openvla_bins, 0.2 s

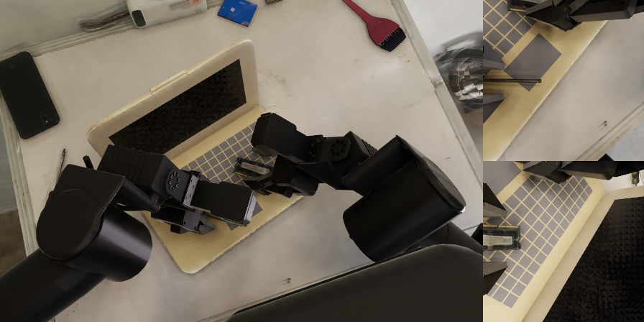R 27 9 740, -62 2 79, 29 -92 25, 48. L -55 88 718, 33 34 88, -28 93 -25, 26. Camera 756, 0 -27 -96

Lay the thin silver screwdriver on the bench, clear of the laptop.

128 129 131 128 128 128 114 128 129 131 128 128 128 60
